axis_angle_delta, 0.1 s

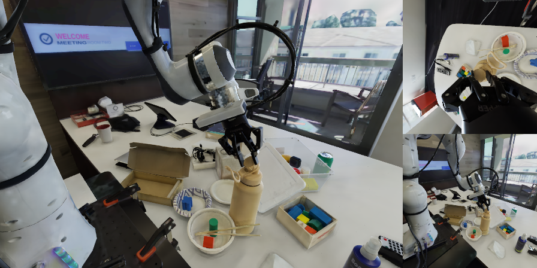R 460 -174 280, -2 -49 -87, -25 85 -47, 39. Camera 50 -394 593, 63 64 -44, 71 -71 -2

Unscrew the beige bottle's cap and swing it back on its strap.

position: -2.0 1.1 0.4; rotation: -0.24 -0.96 -0.12 12.7; gripper: 0.0
